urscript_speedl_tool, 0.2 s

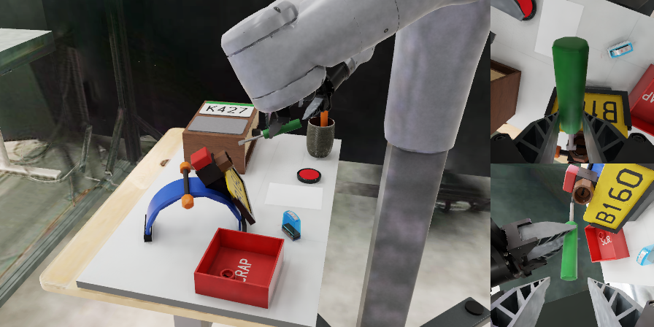R 131 404 956, -54 41 -74, 30 91 28, 36. L 49 439 914, -15 96 22, 12 24 -96, 20. Camera 680, 0 49 87, 100 0 0

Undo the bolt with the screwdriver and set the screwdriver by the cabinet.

speedl(in_tool([0.000, 0.000, 0.000, 0.00, 0.00, 0.00]), a=5) # right
rq_move(135) # right
speedl(in_tool([0.000, 0.000, 0.002, 0.00, 0.00, 0.00]), a=5) # left
rq_move(255) # left
